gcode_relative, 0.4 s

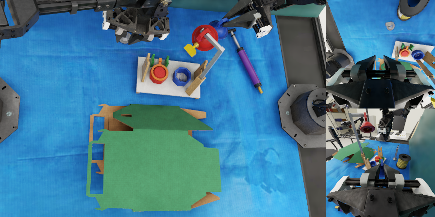R 233 -175 167, -36 91 -20, 93 36 -2, 6. L 157 109 174, 4 23 -97, 1 -97 -23, 21. Camera -249 189 892, 29 -22 -93, -5 -98 21

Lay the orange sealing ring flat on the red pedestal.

T1 G91 G1 X0.0 Y0.0 Z0.0 A0.0 B0.0 C0.0 S0.0
T2 G91 G1 X-26.5 Y51.8 Z45.3 A-4.0 B-25.5 C-9.6 S22.0
